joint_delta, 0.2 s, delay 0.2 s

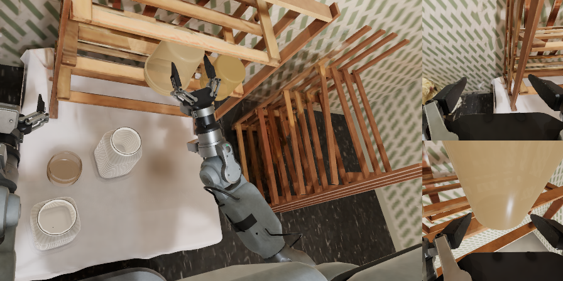R joints -65 57 8 105 -154 -23 -8, 564 -146 465, 86 32 40, -35 94 1, 100. L joints 78 -77 -30 -115 -11 22 3, 537 223 305, 95 -11 -29, -12 -99 -1, 100. Camera 138 192 1028, 30 -51 -81, -19 -86 47

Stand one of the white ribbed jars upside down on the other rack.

R366418543585531453510500
